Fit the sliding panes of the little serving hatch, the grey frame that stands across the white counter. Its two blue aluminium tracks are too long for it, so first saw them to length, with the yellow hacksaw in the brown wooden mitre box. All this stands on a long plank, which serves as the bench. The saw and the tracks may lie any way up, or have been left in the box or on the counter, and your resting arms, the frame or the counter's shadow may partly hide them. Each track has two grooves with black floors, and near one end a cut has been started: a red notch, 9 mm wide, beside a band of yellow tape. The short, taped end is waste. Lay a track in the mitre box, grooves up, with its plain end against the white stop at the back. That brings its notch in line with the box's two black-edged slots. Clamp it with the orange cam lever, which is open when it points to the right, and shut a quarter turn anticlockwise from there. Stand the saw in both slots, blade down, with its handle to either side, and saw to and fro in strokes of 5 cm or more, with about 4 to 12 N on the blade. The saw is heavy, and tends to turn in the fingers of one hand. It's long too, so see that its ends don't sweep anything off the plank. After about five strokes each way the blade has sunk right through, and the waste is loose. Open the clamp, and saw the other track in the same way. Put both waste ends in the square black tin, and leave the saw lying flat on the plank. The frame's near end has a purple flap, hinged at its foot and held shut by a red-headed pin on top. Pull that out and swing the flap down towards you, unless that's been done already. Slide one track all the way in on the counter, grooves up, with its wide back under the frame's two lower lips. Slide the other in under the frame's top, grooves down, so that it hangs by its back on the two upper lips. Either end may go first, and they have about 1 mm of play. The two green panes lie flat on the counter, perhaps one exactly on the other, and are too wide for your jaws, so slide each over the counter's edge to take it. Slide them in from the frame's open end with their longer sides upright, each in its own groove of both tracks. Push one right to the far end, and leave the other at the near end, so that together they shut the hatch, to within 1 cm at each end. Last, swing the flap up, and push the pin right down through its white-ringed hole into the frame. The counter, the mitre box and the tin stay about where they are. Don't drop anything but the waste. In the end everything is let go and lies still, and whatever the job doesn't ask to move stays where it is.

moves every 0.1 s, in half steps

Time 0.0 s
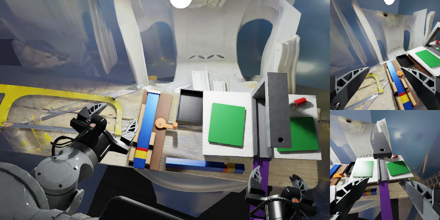C573 R569700271517559579598499480079e544629149 L474699308537557573589502454079e418629195

L520516488497514507500
L540530477492530512500
L549536471490536512492
L548534474493534514492
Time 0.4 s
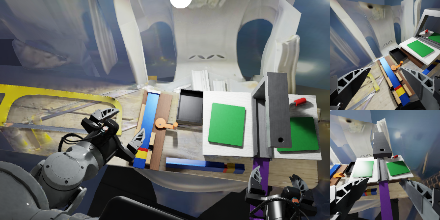C573 R569700271517559579598499480079e544629149 L481705303545565562578506437074e413631201

L550536473493534514491
L552534473492536512495
L550536473493536514493
L550536473493536514495
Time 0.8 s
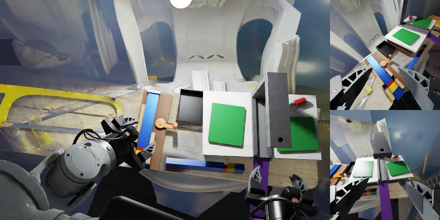C573 R569700271517559579598499480079e544629149 L490713297551573545558509419064e409636212

L552534473490536512493
L550534473493534514495
L550534475493534514493
L552534473493536514495
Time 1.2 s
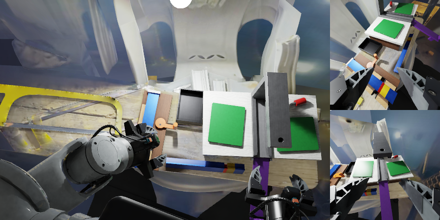C573 R569700271517559579598499480079e544629149 L500720291552581527535508407056e408643225

L549534478493536514495
L550534473492536512500
L545532479494532511500
L537528480494526511500
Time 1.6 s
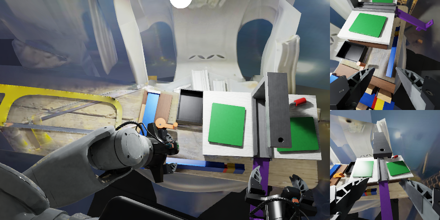C573 R569700271517559579598499480079e544629149 L509727286549587510512505401053e412649239

L530522486496522509500
L519510492499512504500
L515508493498510502500
L516512489497512505500
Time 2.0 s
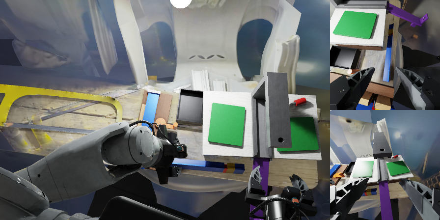C573 R569700271517559579598499480079e544629149 L512730284546589503501503400053e415651246

L517512492497510505500
L515508495498508502500
L511508496498508502500
L511506494498508502500
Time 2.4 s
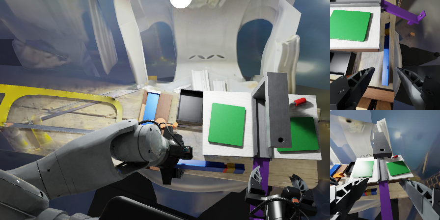C573 R569700271517559579598499480079e544629149 L515732282544590499495501400053e418652249

L511506494498508502500e517508503
L511506494498506502500e516508501
L507504496498504502500
L502502500
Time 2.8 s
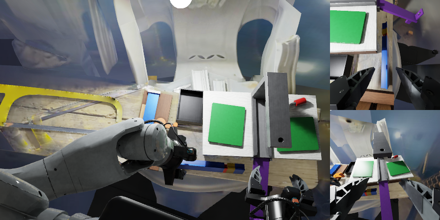C573 R569700271517559579598499480079e544629149 L516733282542591496491500400053e420654250

hold
hold
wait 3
L509520492
L515540485
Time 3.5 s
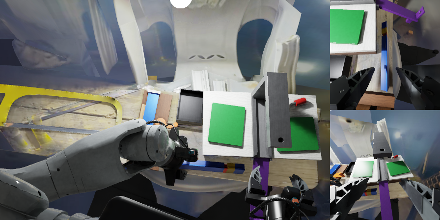C573 R569700271517559579598499480079e544629149 L518735281542591496491500400053e421654250

L518544486
L515542493500502500500
L510528500
L506516499
